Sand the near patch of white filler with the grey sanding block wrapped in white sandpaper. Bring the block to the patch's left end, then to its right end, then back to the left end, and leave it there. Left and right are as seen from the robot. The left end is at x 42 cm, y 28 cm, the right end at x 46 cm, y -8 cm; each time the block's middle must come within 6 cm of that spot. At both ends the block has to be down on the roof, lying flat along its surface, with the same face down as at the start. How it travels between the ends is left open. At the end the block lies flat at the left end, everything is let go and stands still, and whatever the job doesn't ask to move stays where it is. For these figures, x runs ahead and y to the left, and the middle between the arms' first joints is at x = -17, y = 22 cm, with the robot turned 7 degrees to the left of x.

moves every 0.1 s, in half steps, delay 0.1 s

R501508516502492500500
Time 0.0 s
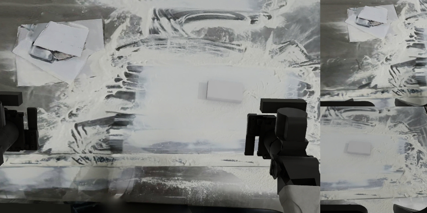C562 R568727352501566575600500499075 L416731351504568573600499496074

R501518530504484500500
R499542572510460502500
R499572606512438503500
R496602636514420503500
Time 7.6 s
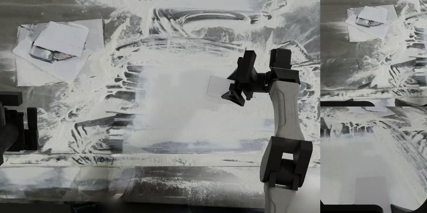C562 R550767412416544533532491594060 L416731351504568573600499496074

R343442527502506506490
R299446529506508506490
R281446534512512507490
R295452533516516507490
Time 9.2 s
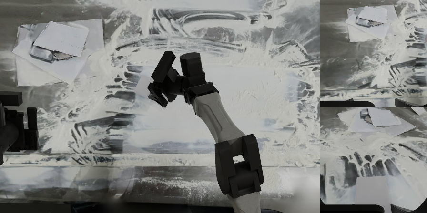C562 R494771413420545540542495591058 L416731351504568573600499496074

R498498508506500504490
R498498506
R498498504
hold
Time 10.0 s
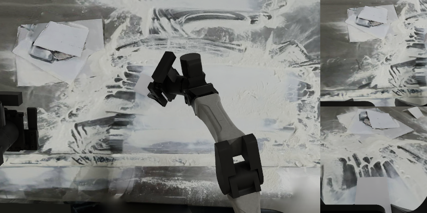C562 R494771414419542541542493590058 L416731351504568573600499496074

R502516500
R502514498
R502478496
R502444496
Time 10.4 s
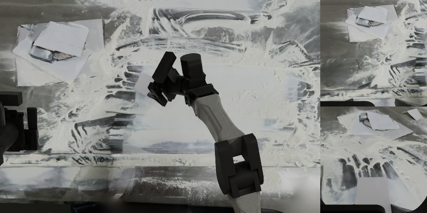C562 R494770415419541541542492590058 L416731351504568573600499496074

R520426501
R536410504
R577414517502504500490
R611430523504506502490
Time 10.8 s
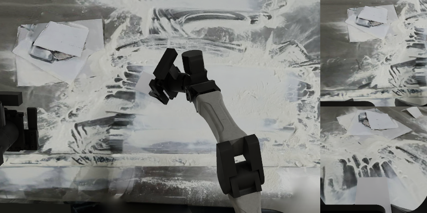C562 R496767415420543541543495590058 L416731351504568573600499496074

R655444519504506502490
R679450518504506502490
R688452504506504502490
R686456490506502504490
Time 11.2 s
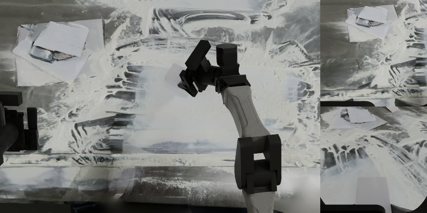C562 R523765421424544549552495585058 L416731351504568573600499496074

R673456474506500504490
R663460465504498504490
R648468455504496504490
R638474450504496504490
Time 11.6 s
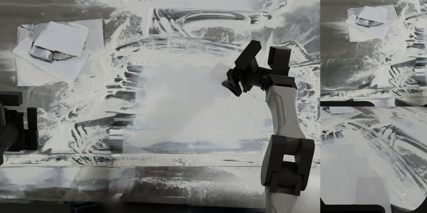C562 R557765421429543556560495580058 L416731351504568573600499496074

R610478453506494504490
R586484456506492504490
R546496464504490504490
R521508473504488506490
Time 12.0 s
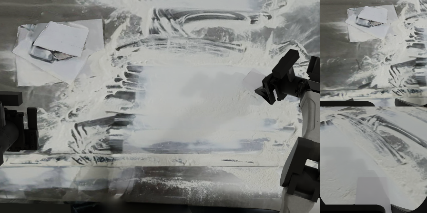C562 R581766415433543560564494576058 L416731351504568573600499496074

R491520482502488506490
R477532485500488508490
R479534489500490506490
R484526499506490504490
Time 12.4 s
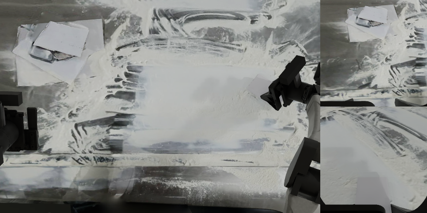C562 R584770412432543559564496577057 L416731351504568573600499496074

R486512507508490504490
R486506509508490504490
R484504507506490504490
R484506507506492504490
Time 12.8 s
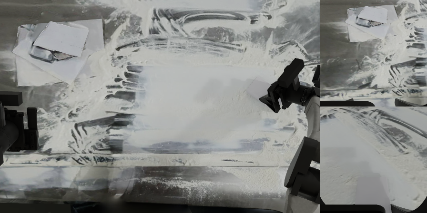C562 R583772411431543558563496578057 L416731351504568573600499496074

R486506507506492504490
R486506505506492504490
R488508503504492504490
R490510500502494504490
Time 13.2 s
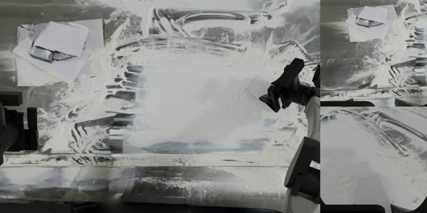C562 R583771412430541558562494578057 L416731351504568573600499496074

R492510500
R496506502
R498498504
R498498504
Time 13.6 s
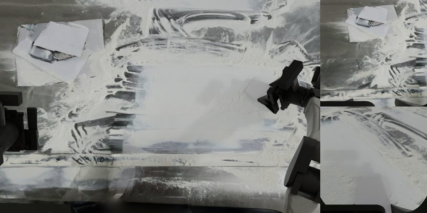C562 R582773411428540557560495580057 L416731351504568573600499496074

R500498504
R500498504
hold
hold
hold
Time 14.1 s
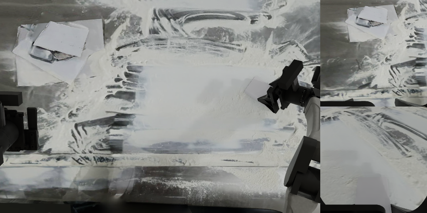C562 R582773412428540557560495580057 L416731351504568573600499496074

hold
R500508500
R500518500
R500516498
R502514498
R500476496
R500440496
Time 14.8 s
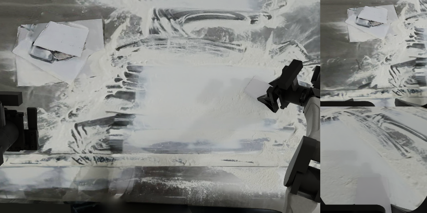C562 R582773412428539557560494580057 L416731351504568573600499496074

R486422501
R472414503
R432440505494498500490
R398456507490496500490
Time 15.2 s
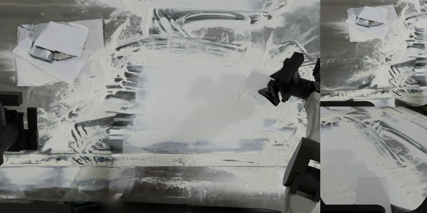C562 R580765415428538557559491580057 L416731351504568573600499496074

R358458514492494498490
R335452523496494498490
R325448524500494496490
R325446524504496496490
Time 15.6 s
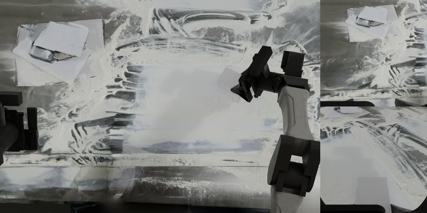C562 R555766417422541548551496586057 L416731351504568573600499496074

R331446518506500496490
R334444513508502498490
R342448507508504498490
R346454501508504498490
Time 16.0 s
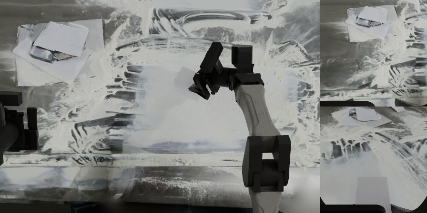C562 R522765417419543540543497590057 L416731351504568573600499496074

R372464498506506498490
R396474501508508500490
R438488509508510500490
R469506513506512500490
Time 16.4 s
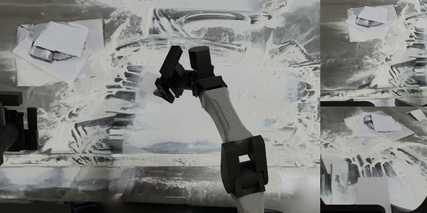C562 R496764412417543535537495593057 L416731351504568573600499496074

R501524518504514500490
R519542517500514498490
R521556511496512498490
R520560507494512498490
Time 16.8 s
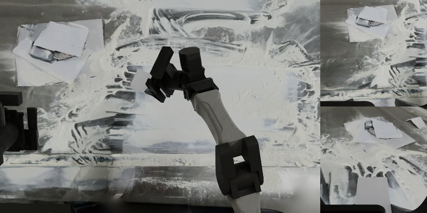C562 R491764413417540538537491592057 L416731351504568573600499496074

R520550505494510498490
R520538503494510498490
R520524505496510498490
R520518505496510498490
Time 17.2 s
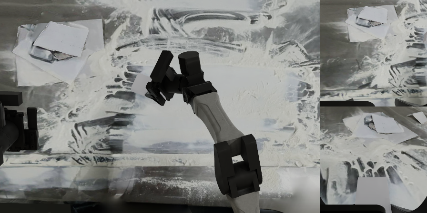C562 R491768414417541538538492592057 L416731351504568573600499496074

R520518505496510498490
R520520503496510498490
R520518503496508498490
R518508503498508498490
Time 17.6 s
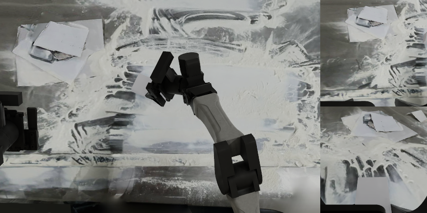C562 R492770414417541539539492592057 L416731351504568573600499496074

R516502503498506498490
R514502501
R514502499
R512502499
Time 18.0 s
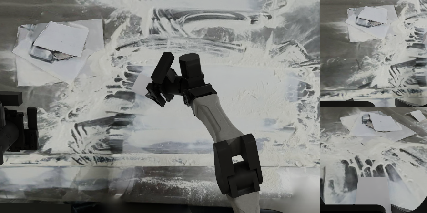C562 R492770414418540540540492591057 L416731351504568573600499496074

R512502499
R512502499
R512502499
R510502498
R508502498
R504502496
R500502494
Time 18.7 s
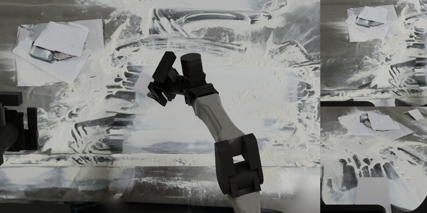C562 R493770415418541541541493591057 L416731351504568573600499496074

R500502494
R500502494
R500502494
R498502496
R498502496
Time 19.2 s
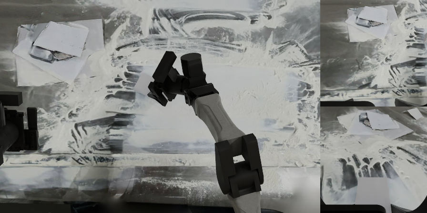C562 R494770415419541541542493590057 L416731351504568573600499496074

R496502496
R498502496
R498502496
R498500496498498500518
R498498496500498500518
R496482496500498500518
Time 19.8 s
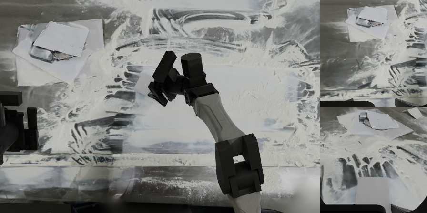C562 R494771414420543541543493590065 L416731351504568573600499496074

R490458502504496504500
R488430505506496506500
R488410505506496506500
R498392502510496508500
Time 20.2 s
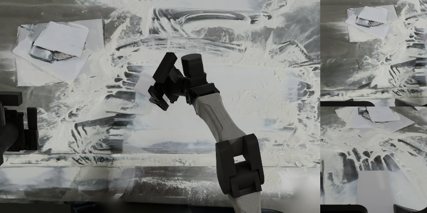C562 R496773413421548540543496590075 L416731351504568573600499496074

R508378502514496509500
R518374501521494511500
R524382499523492513500
R508414500521490511500
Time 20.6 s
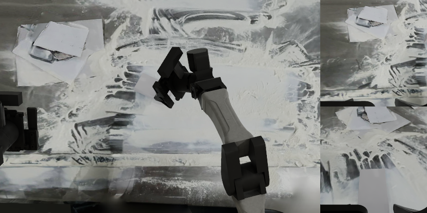C562 R502764411423550541546498589075 L416731351504568573600499496074

R488442501517488511500
R470460501515486511500
R466464502513486513500
R464460502515486513500
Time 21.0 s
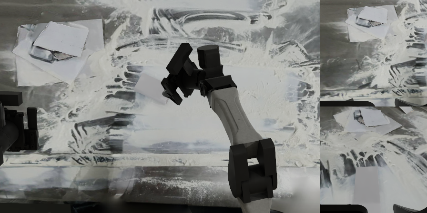C562 R507760411424549543547496588075 L416731351504568573600499496074

R462458504515486513500
R468458507515488511500
R472458511517492511500
R477462513516494507500
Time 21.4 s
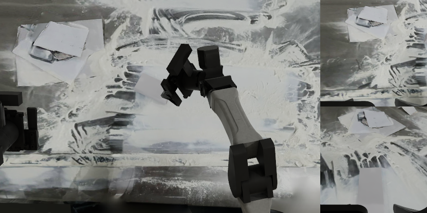C562 R505760410422547540544498590075 L416731351504568573600499496074

R483466513514496505500
R488476509508498504500
R496486506
R502494506
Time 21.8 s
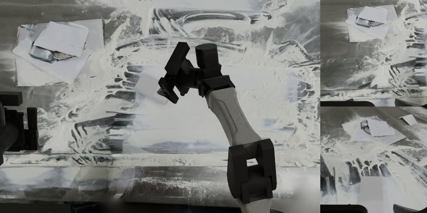C562 R502756411419543540542494591075 L416731351504568573600499496074

R504496506
R504496504
R504496504
R504496504
R504498504
R504500504
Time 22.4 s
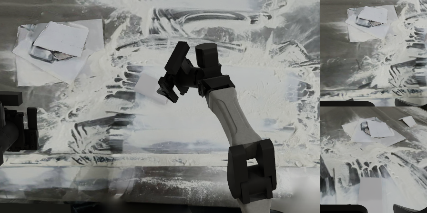C562 R502755411419542540541493591075 L416731351504568573600499496074

R504504502
R504506500
R504508498
R502510498
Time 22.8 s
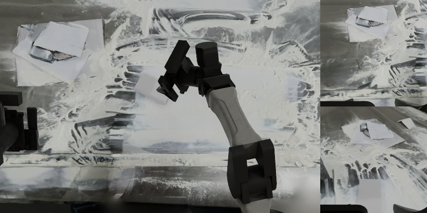C562 R502754411419541541542492591075 L416731351504568573600499496074

R502510498
R502510498
R502510498
R502510498
R502510498
R502508498
R502508498
R502508498
R502508498
R502508498
R500506500
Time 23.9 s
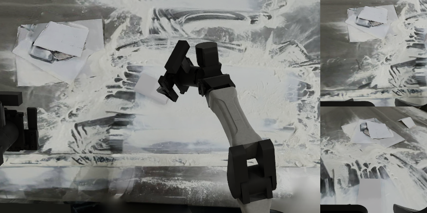C562 R502754411419542541542493591075 L416731351504568573600499496074

done
